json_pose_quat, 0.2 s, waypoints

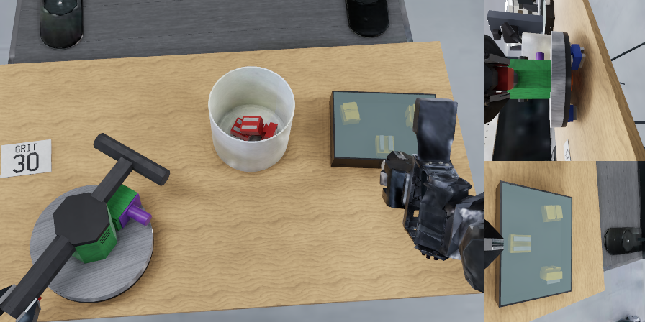R 435 -274 99, 64 -7 -76, -10 -99 0, 0. L 256 266 140, 78 -54 -32, 57 82 0, 30. Camera 121 -14 895, 39 -3 -92, -7 -100 0
{"right": {"position": [0.435, -0.274, 0.099], "rotation": [0.018, 0.938, -0.048, 0.343], "gripper": 0.000}, "left": {"position": [0.256, 0.266, 0.140], "rotation": [0.558, 0.243, 0.774, -0.172], "gripper": 0.030}}

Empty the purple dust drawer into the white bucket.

{"left": {"position": [0.247, 0.269, 0.128], "rotation": [0.563, 0.243, 0.769, -0.180], "gripper": 0.000}}
